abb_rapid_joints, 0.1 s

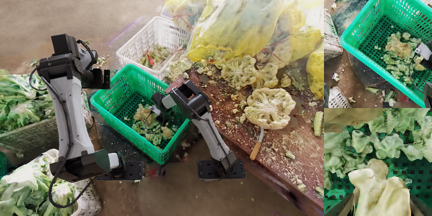R joints 38 142 77 -22 -3 -14, 309 25 -158, 1 8 -100, 80 -60 -4, 53. L joints 14 76 97 -83 6 12, 273 281 302, 48 2 -88, 2 -100 -1, 98. Camera -127 24 835, 47 1 -88, -1 -100 -2
T_ROB_R: MoveAbsJ [38.0,141.8,77.4,-22.4,-3.2,-14.5], vmax, fine, tool0;
T_ROB_R: g_MoveTo 52.9;
T_ROB_L: MoveAbsJ [13.9,75.7,96.9,-82.8,5.7,11.9], vmax, fine, tool0;
T_ROB_L: g_MoveTo 98.2;

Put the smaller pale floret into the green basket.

T_ROB_R: MoveAbsJ [38.5,145.5,79.5,-18.1,-2.6,-13.6], vmax, fine, tool0;
T_ROB_R: g_MoveTo 51.1;
